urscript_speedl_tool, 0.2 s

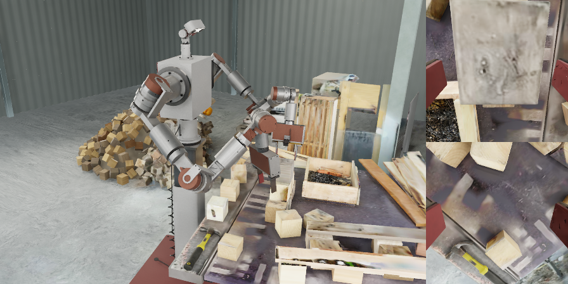R 221 685 1374, 16 98 7, 42 0 -91, 84. L 350 684 1673, -6 99 -16, -94 -1 33, 84. Base. Head 0 57. Camera 950, 0 34 94, 100 0 0

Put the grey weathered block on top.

speedl(in_tool([0.000, 0.000, 0.000, 0.00, 0.00, 0.00]), a=5) # right
rq_move(0) # right
speedl(in_tool([-0.175, -0.017, -0.042, 0.04, 0.08, -0.54]), a=5) # left
rq_move(0) # left
set_base([0.000, 0.000, 0.00])
set_head([0.00, 0.00])
